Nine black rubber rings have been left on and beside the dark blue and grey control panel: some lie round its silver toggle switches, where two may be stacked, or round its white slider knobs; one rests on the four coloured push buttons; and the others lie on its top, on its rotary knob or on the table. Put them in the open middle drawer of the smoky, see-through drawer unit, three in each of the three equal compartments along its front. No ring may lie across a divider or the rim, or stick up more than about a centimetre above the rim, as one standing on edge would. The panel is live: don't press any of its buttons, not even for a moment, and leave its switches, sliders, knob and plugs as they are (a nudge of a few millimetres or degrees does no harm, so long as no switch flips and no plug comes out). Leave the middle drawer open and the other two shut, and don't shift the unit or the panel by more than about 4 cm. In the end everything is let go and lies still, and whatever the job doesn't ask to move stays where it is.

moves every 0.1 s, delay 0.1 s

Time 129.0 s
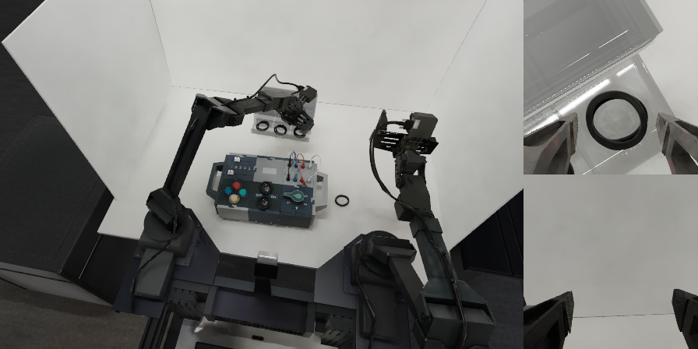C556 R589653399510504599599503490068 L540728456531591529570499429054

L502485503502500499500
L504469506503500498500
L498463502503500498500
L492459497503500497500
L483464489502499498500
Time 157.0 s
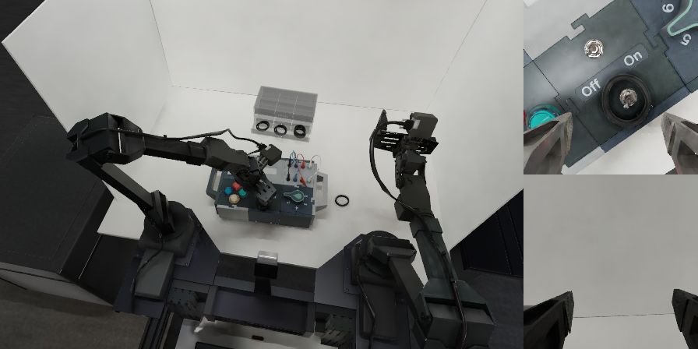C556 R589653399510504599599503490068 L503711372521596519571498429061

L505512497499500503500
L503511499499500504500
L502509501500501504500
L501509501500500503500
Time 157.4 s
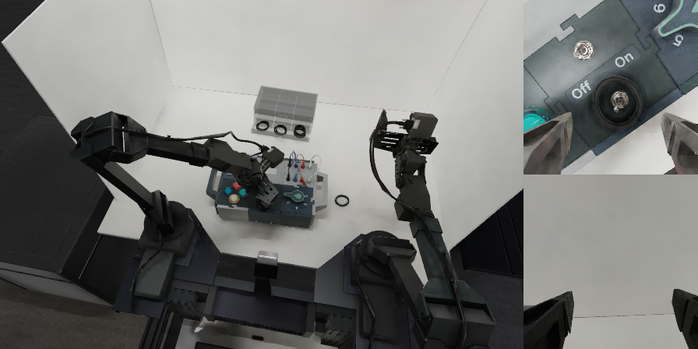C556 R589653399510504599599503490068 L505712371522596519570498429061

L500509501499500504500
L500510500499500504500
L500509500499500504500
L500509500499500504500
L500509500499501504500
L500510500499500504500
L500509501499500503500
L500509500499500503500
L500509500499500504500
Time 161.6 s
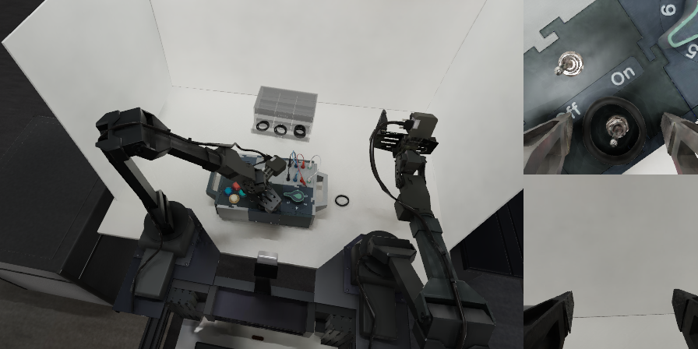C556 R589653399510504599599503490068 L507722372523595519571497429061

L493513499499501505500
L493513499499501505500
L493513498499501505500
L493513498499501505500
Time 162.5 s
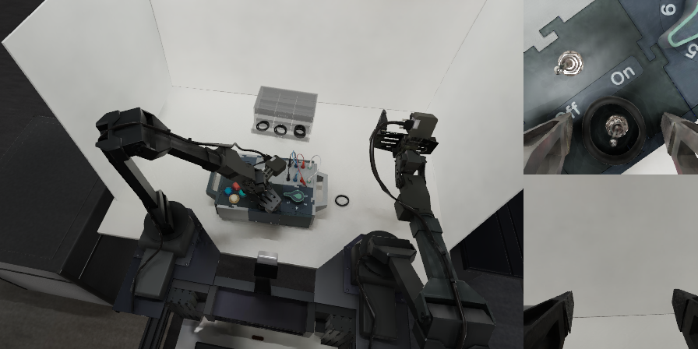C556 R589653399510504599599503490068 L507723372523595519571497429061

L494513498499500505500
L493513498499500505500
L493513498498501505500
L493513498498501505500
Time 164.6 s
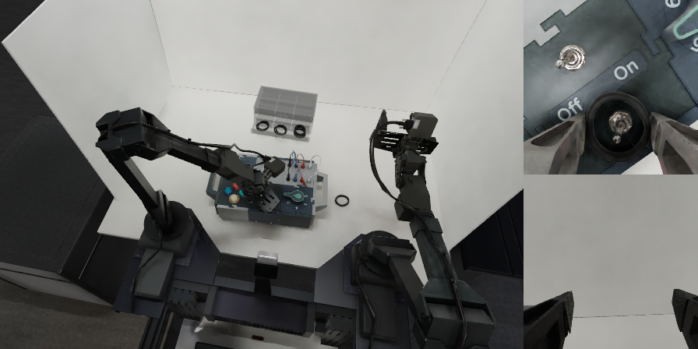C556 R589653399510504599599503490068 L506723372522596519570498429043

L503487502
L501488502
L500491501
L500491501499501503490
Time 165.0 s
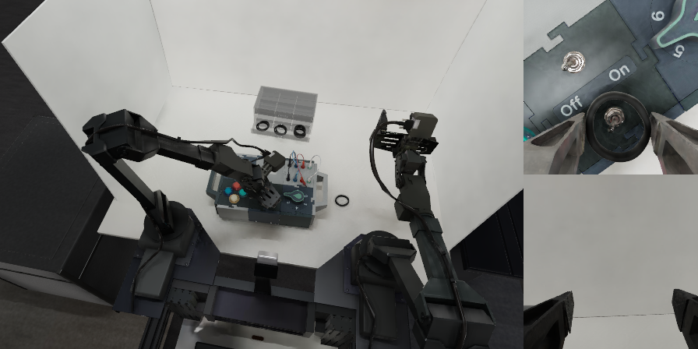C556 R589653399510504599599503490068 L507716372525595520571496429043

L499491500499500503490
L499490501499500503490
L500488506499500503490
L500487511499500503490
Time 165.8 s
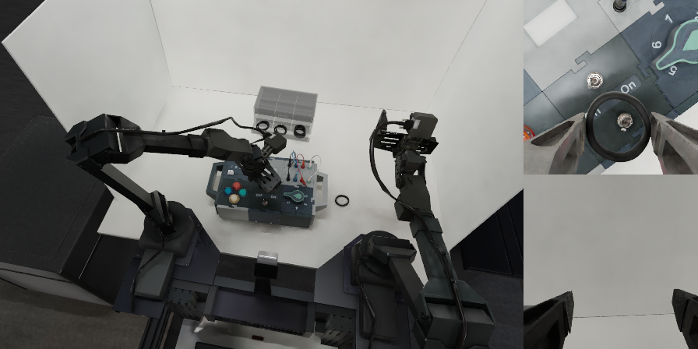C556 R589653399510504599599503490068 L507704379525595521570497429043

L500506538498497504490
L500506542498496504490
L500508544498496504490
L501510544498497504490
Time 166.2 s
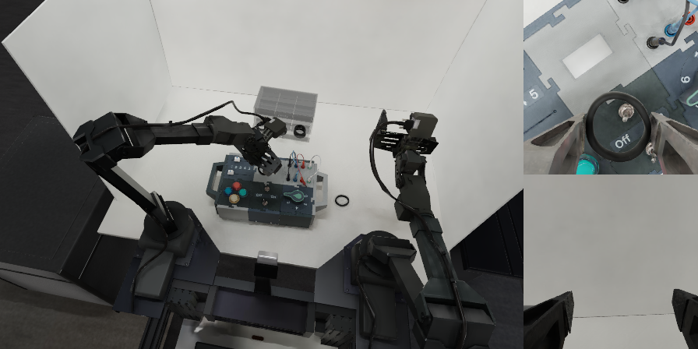C556 R589653399510504599599503490068 L507702392524595521572498431043

L500511543498497504490
L500512544498496503490
L499513544498497503490
L499514544498497503490
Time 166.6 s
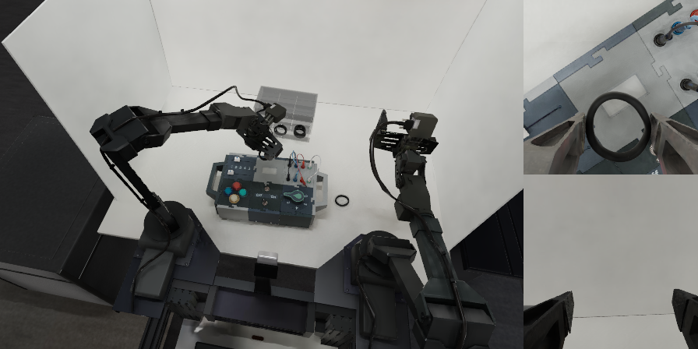C556 R589653399510504599599503490068 L508702406522595522574499433043

L498515544497497503490
L497517544497497503490
L497517544497497503490
L496518544497497503490
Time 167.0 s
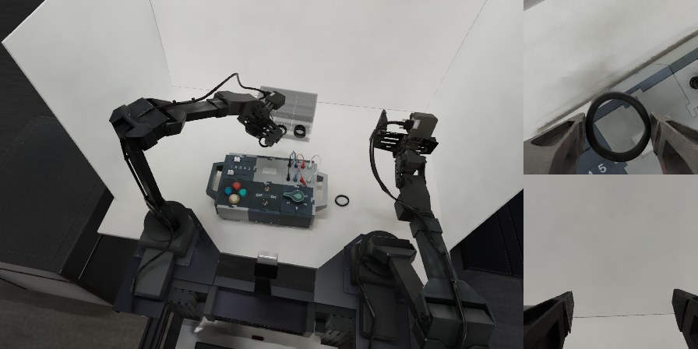C556 R589653399510504599599503490068 L507704421520595522576500435043

L496518544497497503490
L497518543497498502490
L496519544497498502490
L496519545498498502490
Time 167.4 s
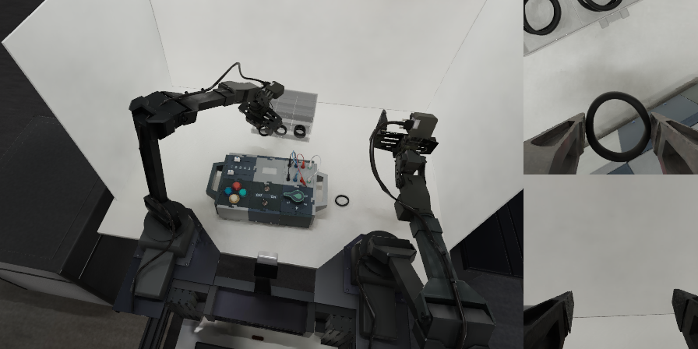C556 R589653399510504599599503490068 L507707435518596522577500437043

L496520543498498502490
L496518541
L497517536
L496516530498499500490
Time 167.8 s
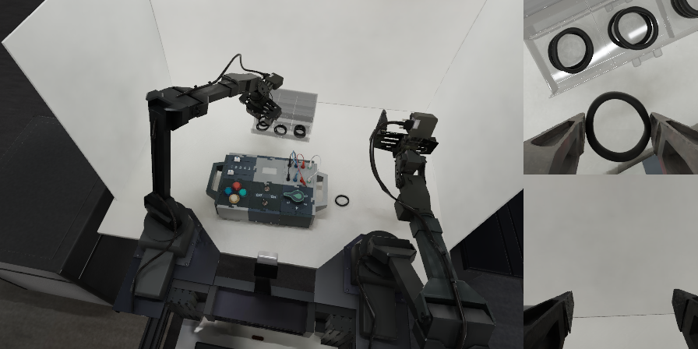C556 R589653399510504599599503490068 L507710448517596522578501438043

L496516525
L497514518
L497514515
L497514514
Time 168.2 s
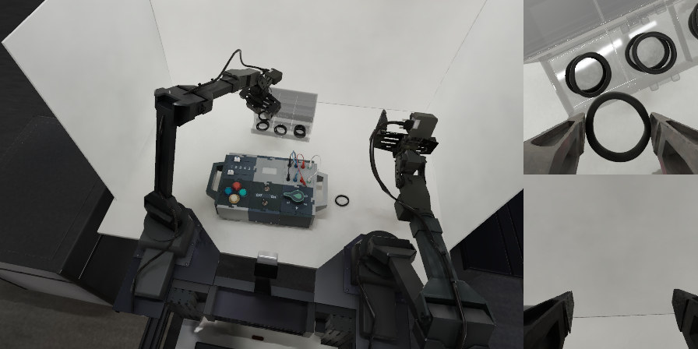C556 R589653399510504599599503490068 L507711455517596522578500438043

L496514514
L496513513
L496514513
L496513513
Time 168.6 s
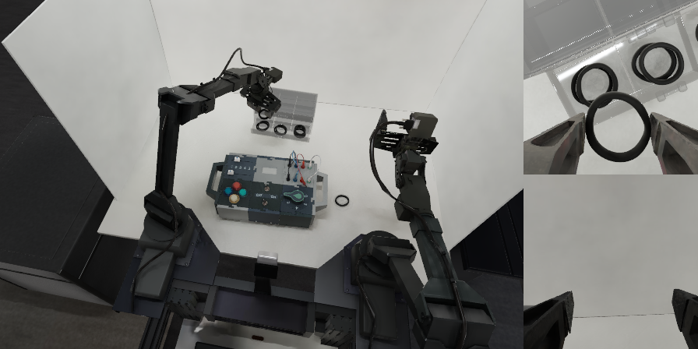C556 R589653399510504599599503490068 L507712459517596522578500438043

L496514511
L495513508
L496511506
L496511505
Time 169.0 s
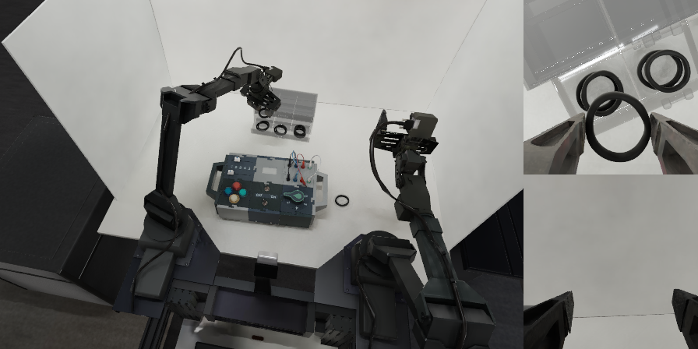C556 R589653399510504599599503490068 L507713461517596522578500438043

L496511505
L496511504
L496511504
L497507503
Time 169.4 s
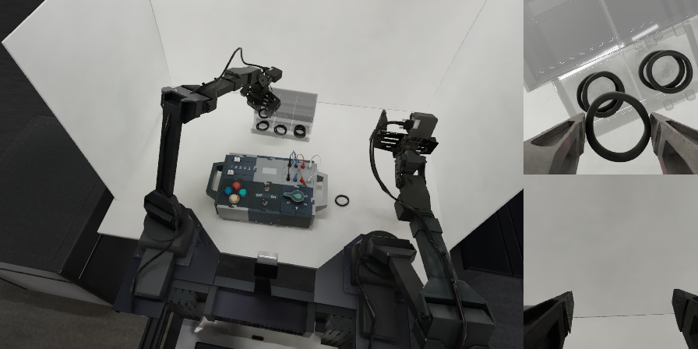C556 R589653399510504599599503490068 L507714461517596521578500438043

L498506503
L498506503
L497506502
L498506503
L497506503
L498506503
L497507502
L497507502
L497507502
L497507502
L497507502
L498505502
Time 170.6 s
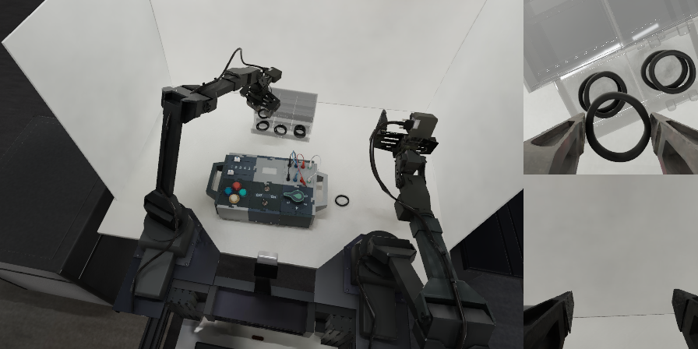C556 R589653399510504599599503490068 L506715461517596521578500438043

L500503502
hold
hold
hold
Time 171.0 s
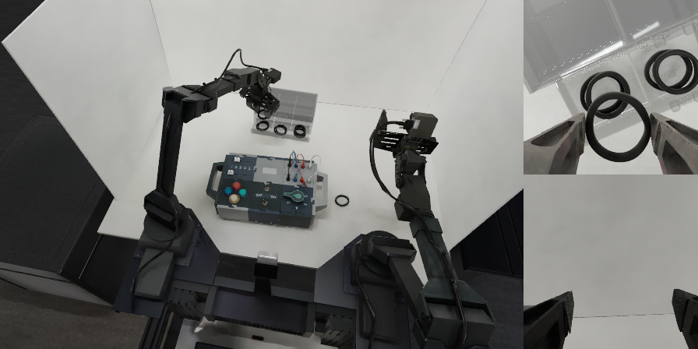C556 R589653399510504599599503490068 L506716462516597520579500438043

L498510502
L497518502
L497522502
L496517500
L498515498
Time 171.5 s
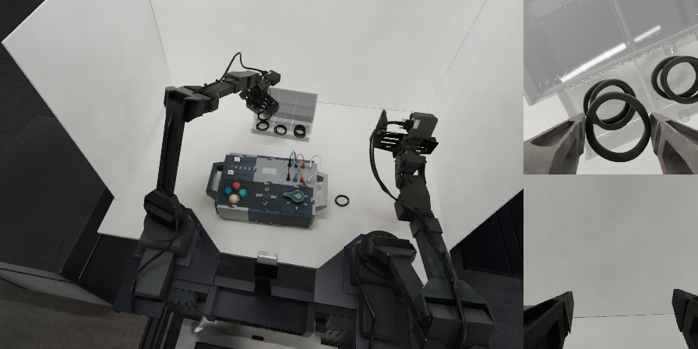C556 R589653399510504599599503490068 L506720463517596521578500438043

L499515497
L499515497
L498514497
L498512497
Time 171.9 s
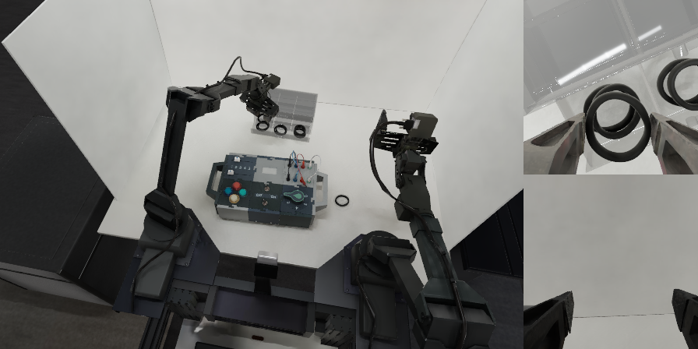C556 R589653399510504599599503490068 L506724464517596521578500438043

L498512497
L498512497
L498512497
L499508497
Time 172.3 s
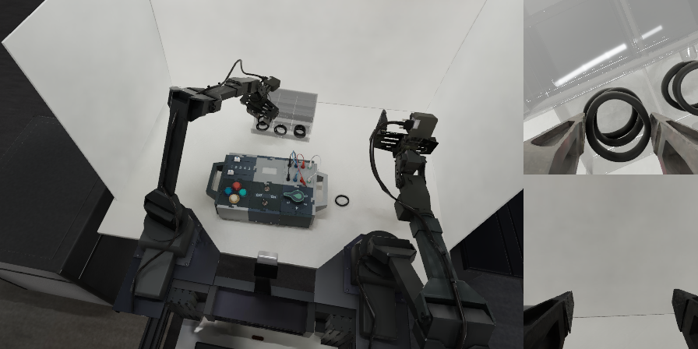C556 R589653399510504599599503490068 L506727464517596521578500438043

L499505496
L497504496
L498503496
L498503497
L499503497
L498503496
L498503497
L498503496
L498503496
L498503497
L498503496
L498503496
L499502497
L498502497
L498503496
L498503496
L498503496
L498503496
L498503496
L499502497
L498503496
L498503496
L498503496
L498503496
L499503495
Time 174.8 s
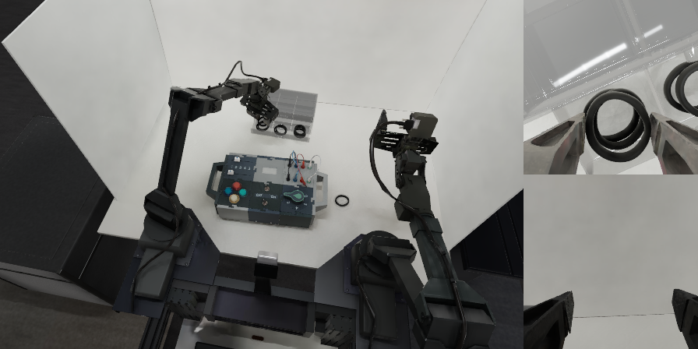C556 R589653399510504599599503490068 L506728464517596521578500438043

L499503496
L500501497
hold
hold
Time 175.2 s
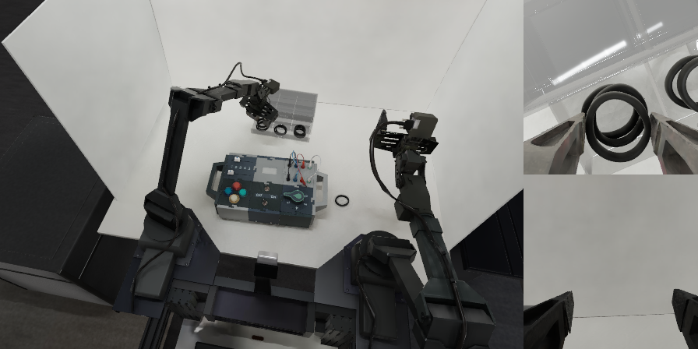C556 R589653399510504599599503490068 L505729463516596520579500438043

hold
L501499499500499500514
L501499499500499500508
L501498500500500500505
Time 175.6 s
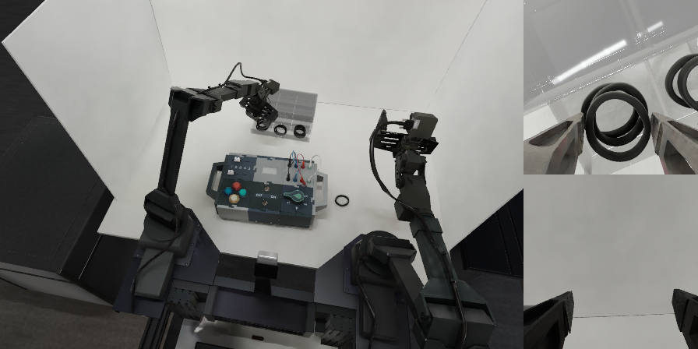C556 R589653399510504599599503490068 L505729463516597520579500438048

L502498500
L501499499
L502498500
L502498500
L503483504502499499500
L506468507504500498500
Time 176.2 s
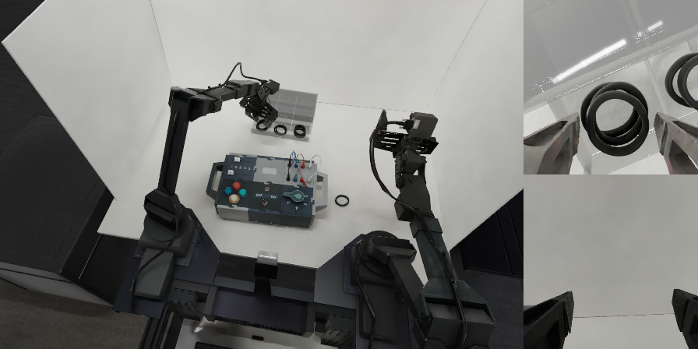C556 R589653399510504599599503490068 L505729463516597520579499438051

L515466503504500498500
L524468498504501498500
L534479489502503499500
L542484483501505499500
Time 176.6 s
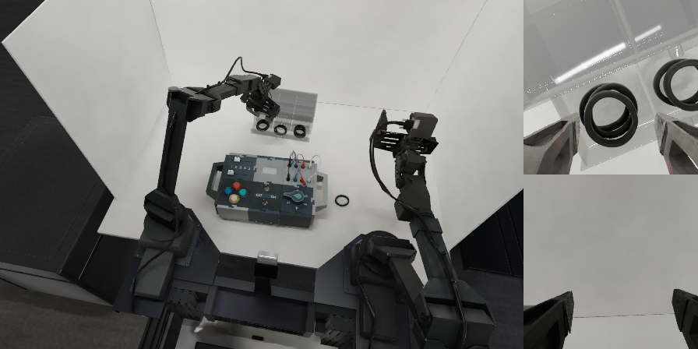C556 R589653399510504599599503490068 L508723463517596521579500439051

L540487482501505499500
L538491481500506500500
L537493481499507501500
L540496478498508501500
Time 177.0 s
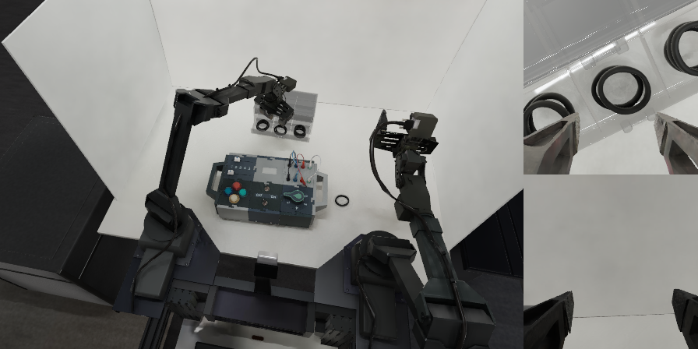C556 R589653399510504599599503490068 L520720456518596519575499434051

L529499484499506501500
L528500482499506501500
L531500480499507502500
L535502476498509502500
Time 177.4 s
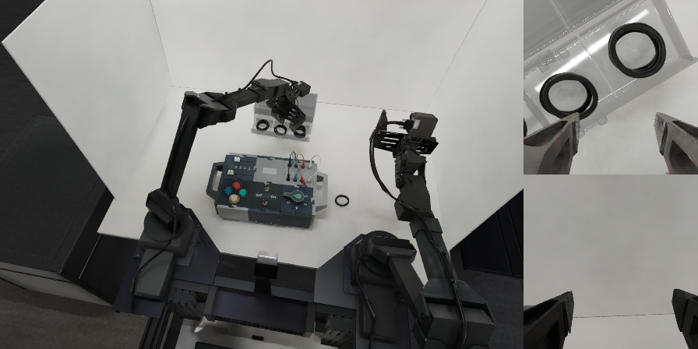C556 R589653399510504599599503490068 L529720449518597516570499428051

L528501481499507501500
L529501479499507502511
L530501479498507502511
L533503474498509503506
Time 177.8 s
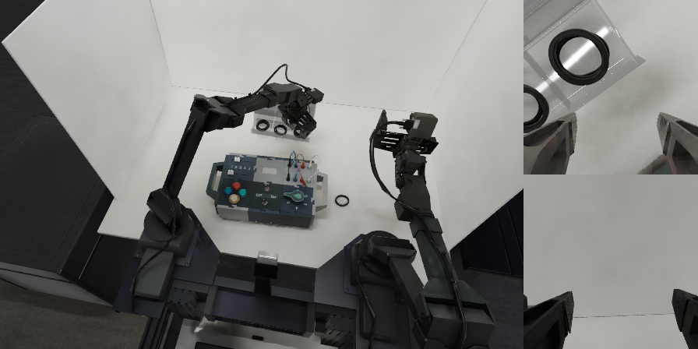C556 R589653399510504599599503490068 L538721442516598512563499423058

L527501479499507501500
L526502476499507502500
L527503475499507502500
L530505471498509503500
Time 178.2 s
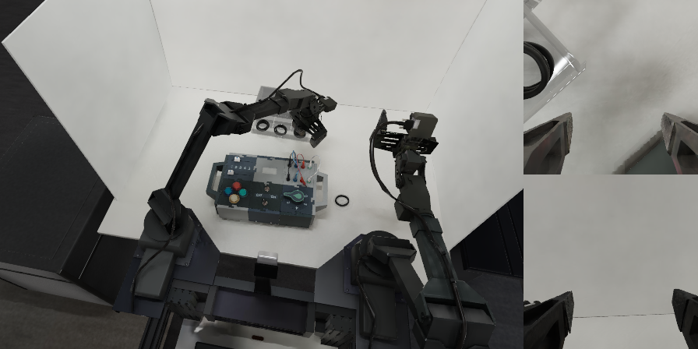C556 R589653399510504599599503490068 L546723434514599508557499418061

L525503477499507502500
L525503475499507502500
L526503473499507503500
L528506468498508504500
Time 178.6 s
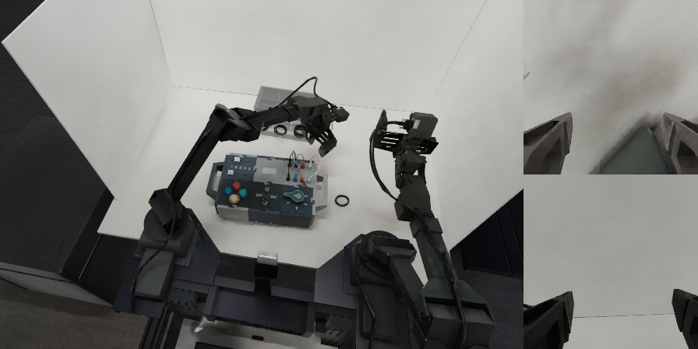C556 R589653399510504599599503490068 L554725425511599505550498413061

L522503475499507502500
L522502472500507502500
L522503471500507502500
L525505466499508503500
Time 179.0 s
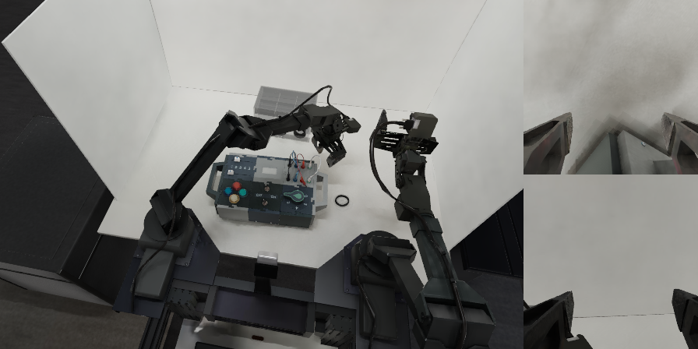C556 R589653399510504599599503490068 L560728416508600502542498409061

L521503473499506502500
L519503471500506502500
L519503469500507503500
L522505464500508503500
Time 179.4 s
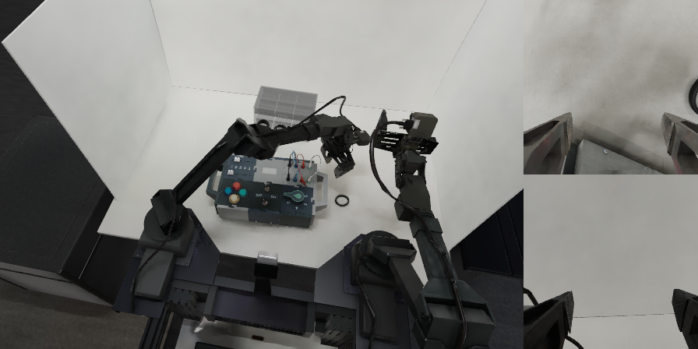C556 R589653399510504599599503490068 L566730407504600500535499406061

L517502472500506502500
L515502471501504501500
L512502473501503501500
L511502474
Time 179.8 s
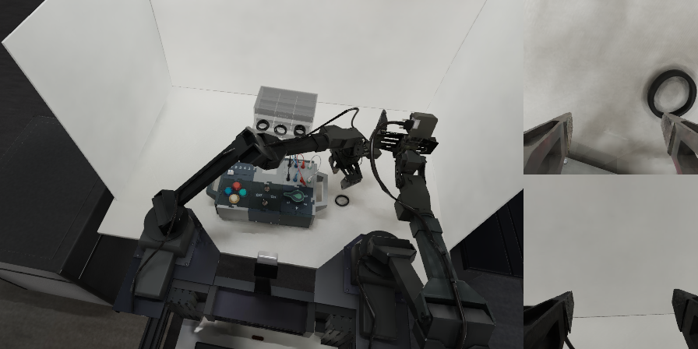C556 R589653399510504599599503490068 L570733397501600499529499404061

L511501475500503500500
L510499481
L506499484
L504498486
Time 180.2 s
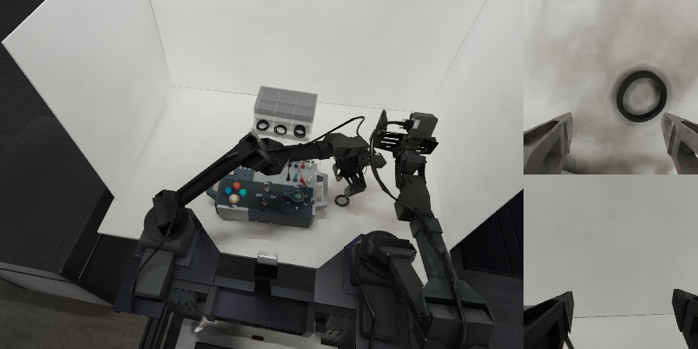C556 R589653399510504599599503490068 L572734390500600499526499403061

L501499486
L501496486
L502493487501501499500
L504490488
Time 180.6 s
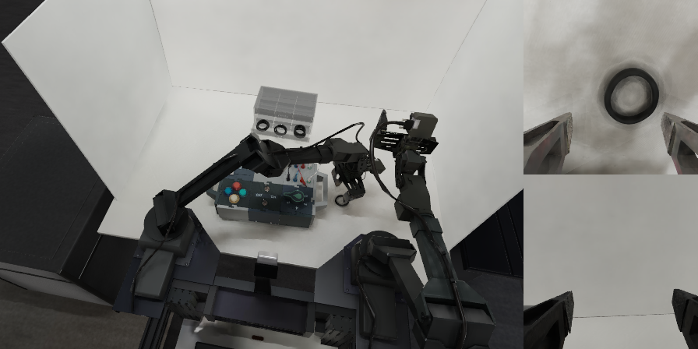C556 R589653399510504599599503490068 L571737387499600499526499403061

L504489488
L504489491
L504488493
L504488496
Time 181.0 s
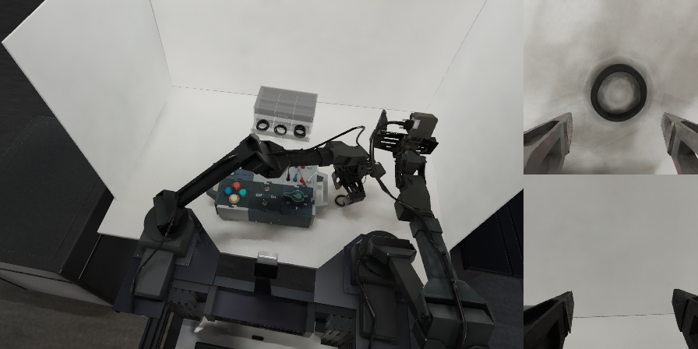C556 R589653399510504599599503490068 L571738384498600499526499403061

L505488496
L505488497
L505487496
L505487497
L505488497
L505487496
L504488497
L505488496
L505488497
L505488497
L504488497
L504488497
L505488497
L505488497
L505487497
L505488497
L505488496
L504488497
L505487497
L505488496
L504488496
L505488497
L506495496
L506501496
L506505496
L505505496
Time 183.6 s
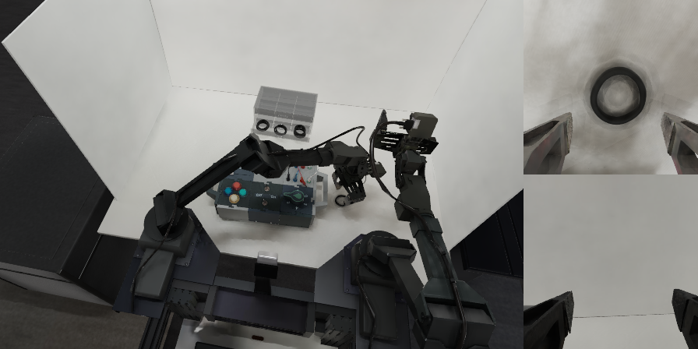C556 R589653399510504599599503490068 L572738384500600499526499403061

L503507495
L502507495
L503507495
L503508495
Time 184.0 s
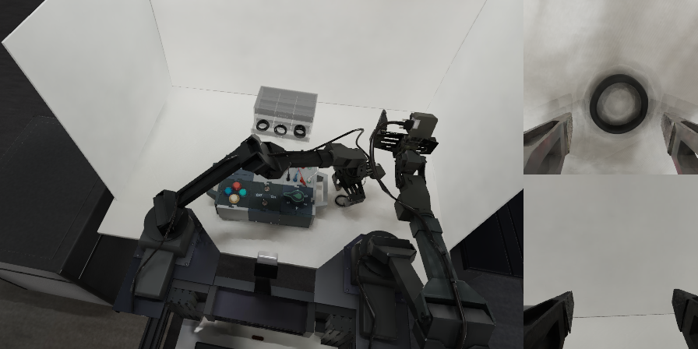C556 R589653399510504599599503490068 L572741384500600499526499403061

L501507495
L501506495
L502506495
L502505495
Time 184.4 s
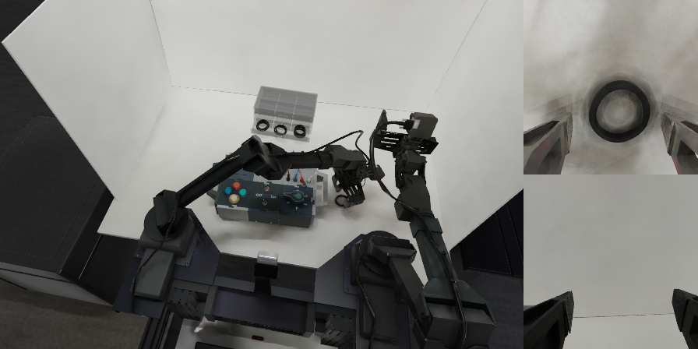C556 R589653399510504599599503490068 L572743385501600499526499403061

L501503495
L502500494
L501500495
L502499495
L501500495
L502499495
L502499495
L501500495
L502499495
L501500495
L502499495
L501500495
L502499495
L501500495
L501500495
L502499495
L501500495
L501499495
L502499495
L501500495
L502500494
L501500495
L502499495
L502499495
L502503494
L502506493
L502507493
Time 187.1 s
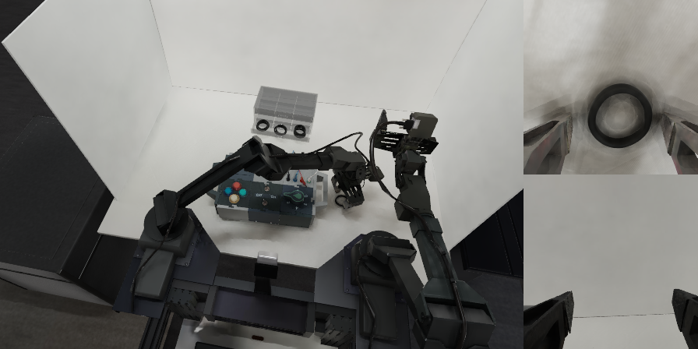C556 R589653399510504599599503490068 L572744384500600499526499403061

L503504493
L501502494
L501501494
L501500495
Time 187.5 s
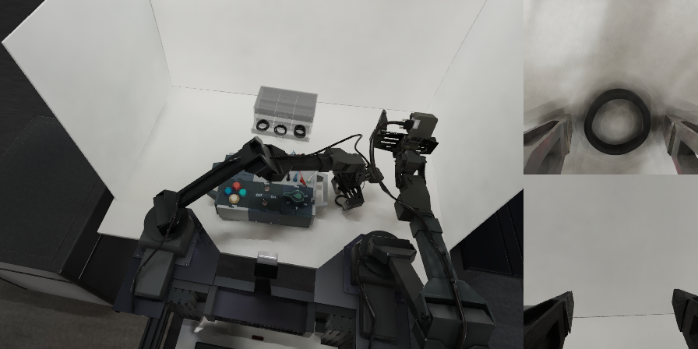C556 R589653399510504599599503490068 L573746384501600499526499403061

L501500495
L501500494
L501500495
L501500495
L501500495
L501500495
L501500494
L501500495
L501500496
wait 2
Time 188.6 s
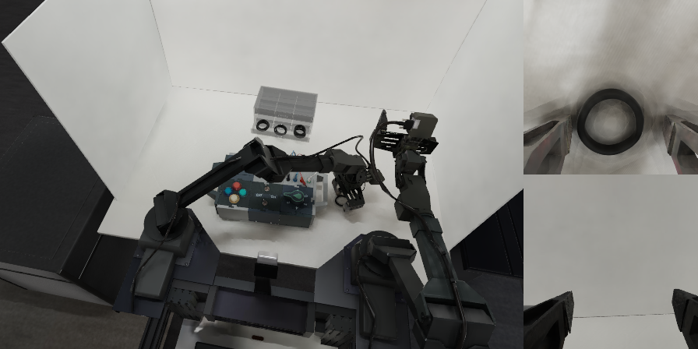C556 R589653399510504599599503490068 L573746383500600500525500403061

hold
L499500501
L498500503
L498500503
L499501503
L499500502500500500463
L500499501500500500463
L500499503500500500477
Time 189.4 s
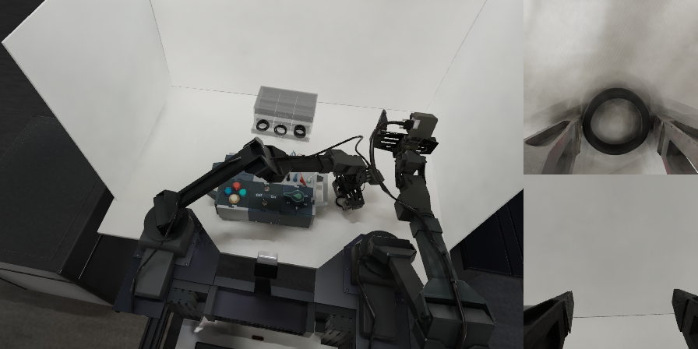C556 R589653399510504599599503490068 L572746383500600500525500403045

L500499501500501500484
L500499503500500500484
L500499503500500500484
L505484504501500498490
L509469505501500495490
L509460510501500495490
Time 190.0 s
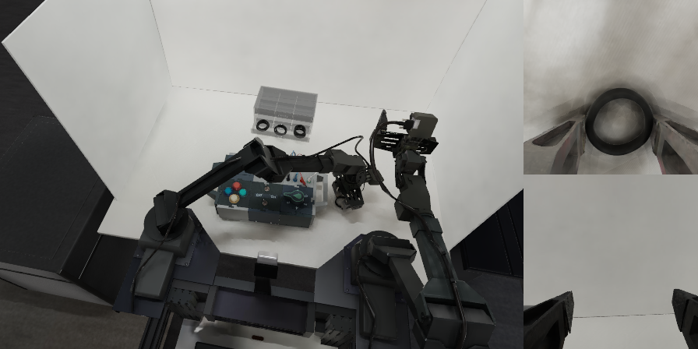C556 R589653399510504599599503490068 L572746383499600499525500403042

L508454516501499495490
L503457529501496496490
L498461539501493496490
L497465542501493496490
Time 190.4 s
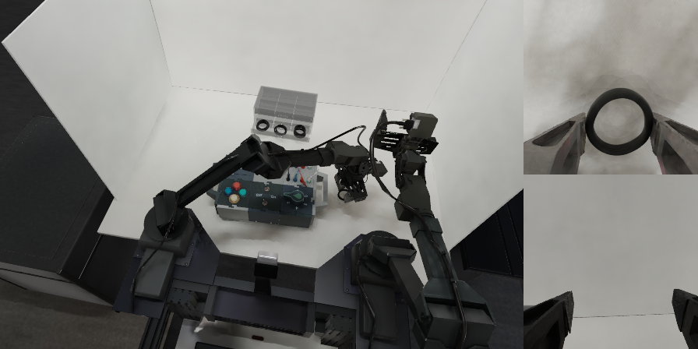C556 R589653399510504599599503490068 L572737386500600500527500404042

L495468543501491496490
L493469543501488496490
L492470543502487497490
L496474532502490497490
